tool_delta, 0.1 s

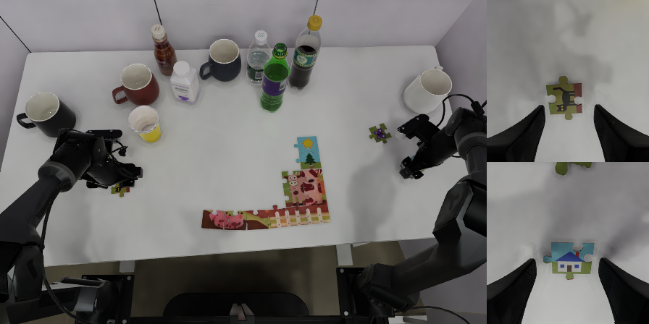R 451 823 304, 0 100 -1, 82 0 57, 70. L -287 815 251, -1 100 1, 100 1 5, 56. Camera 848, 2 94 35, 100 -2 0

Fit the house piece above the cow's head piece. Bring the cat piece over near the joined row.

R500500500500500500501 L506495502500501495501
